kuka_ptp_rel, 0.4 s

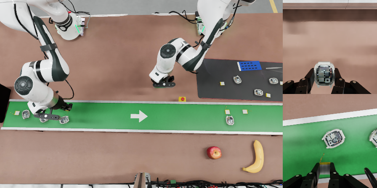R joints 11 22 -1 -109 2 132 16, 618 -413 138, 0 1 -100, -12 -99 -1, 24. L joints -32 25 -11 -119 10 144 -50, 439 135 61, 2 2 -100, 0 -100 -2, 42. Camera 859 22 1055, -33 -1 -94, 0 100 -2

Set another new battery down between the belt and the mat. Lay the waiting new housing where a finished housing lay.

R: PTP_REL {A1 3.77, A2 -0.28, A3 1.33, A4 -0.50, A5 -0.91, A6 -0.06, A7 5.10}
R: GRIP(0.1)
L: PTP_REL {A1 3.11, A2 -3.73, A3 0.23, A4 -4.49, A5 -1.21, A6 0.91, A7 3.99}
L: GRIP(1.1)
